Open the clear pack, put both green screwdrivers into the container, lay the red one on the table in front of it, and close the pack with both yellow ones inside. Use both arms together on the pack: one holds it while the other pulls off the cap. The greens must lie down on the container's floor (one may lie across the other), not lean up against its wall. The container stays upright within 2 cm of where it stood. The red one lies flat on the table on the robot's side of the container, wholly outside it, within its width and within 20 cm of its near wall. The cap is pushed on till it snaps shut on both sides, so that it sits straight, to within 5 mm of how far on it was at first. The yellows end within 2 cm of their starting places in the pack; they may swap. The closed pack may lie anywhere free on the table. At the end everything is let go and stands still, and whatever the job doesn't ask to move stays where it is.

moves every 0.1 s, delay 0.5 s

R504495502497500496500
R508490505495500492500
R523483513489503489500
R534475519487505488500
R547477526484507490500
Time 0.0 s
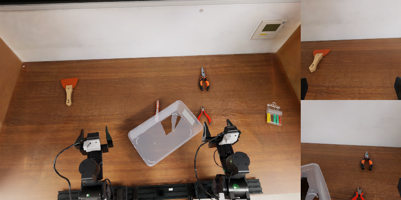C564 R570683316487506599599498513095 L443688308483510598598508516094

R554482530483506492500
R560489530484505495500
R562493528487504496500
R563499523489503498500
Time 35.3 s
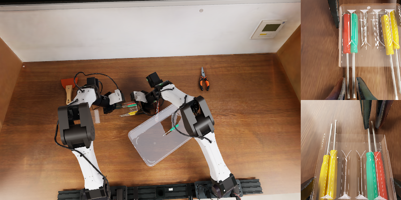C564 R479731350426564479475502597075 L462730352560579515524500403013

R500500502 L500505498
R500500502 L492493504504502502500
L484481509508504503500
R501501502 L473485506507504503500
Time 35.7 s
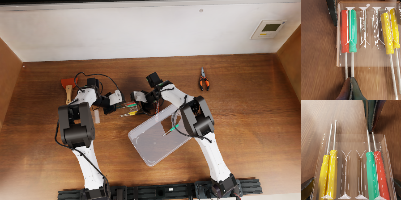C564 R479731350426564479475502597075 L462731352560579514524499403000

R501500502 L465492503507503503500
L460495498505502503500
L458495495503502502500
R500500502 L462480498505501503500
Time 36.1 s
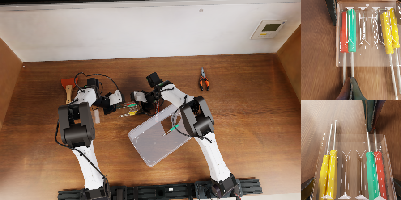C564 R479732350426564479475502597075 L462731351561578513523499403000

R500500502 L467466502507500503500
L488444502506501503500
L504424503507502503500
L514408499505499503500
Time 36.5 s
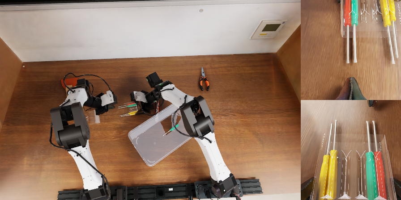C564 R479732350426564479475502597075 L451730350560578514523500403000

L521403494503495503500
L535429479500490504500
R501500502 L546457466497487505500
L557480456495484505500
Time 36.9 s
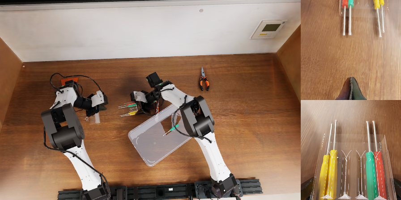C564 R479732350426564479475502597075 L443724346562578512525495403000

L560492456495482504500
L559494458496479504500
R500500502 L557494459497477503500
R500500502 L556493462498476503500
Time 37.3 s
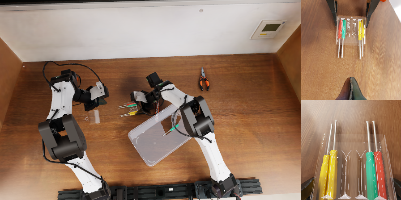C564 R479732350426564479475502597075 L451700342560579514529496404000

L554494463499475502500
L554496464500476501500
L553497464501477500500
L552508465500483500500
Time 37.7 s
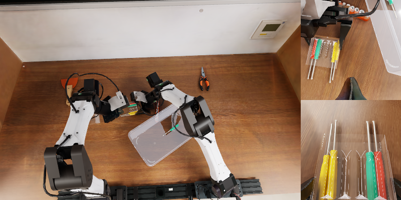C564 R479732350426564479475502597075 L472699329554582520539497408000

L551517467501488500500
L536521476500491500500
L524522485499492499500
L508514496500492499500
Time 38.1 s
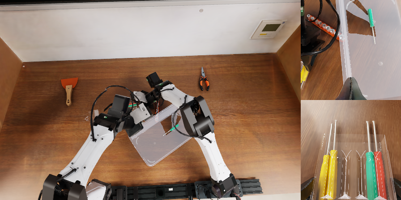C564 R479732350426564479475502597075 L496698316549582528550500413000

L501505499501494500500
L498498501502496500500
L499497501502497499500
L499496501502498499500
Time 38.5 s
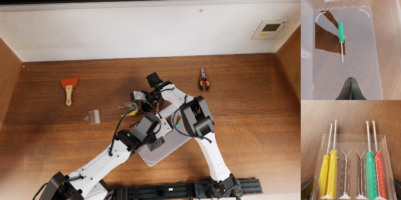C564 R479732350426564479475502597075 L515703305550582530553499415000

L499497500502498500500
L499496500
L500496500
L499495501
